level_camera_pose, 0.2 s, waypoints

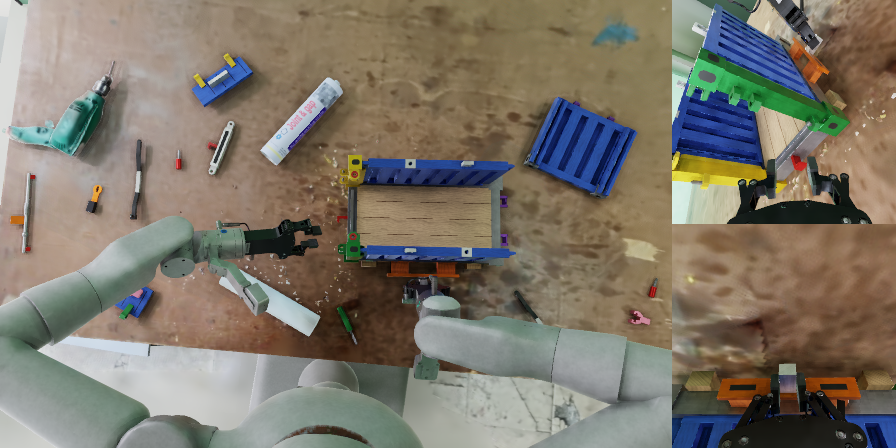R 177 1096 2, 6 97 24, -100 6 2, 16. L -48 1043 97, 94 33 12, -21 79 -58, 31. Camera 1150, 0 99 12, 100 0 0
R544774251506597524400506502016 L488761274594533512479579442031

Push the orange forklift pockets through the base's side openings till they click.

R544774251506597524400505502000 L488761274594533512479579442032
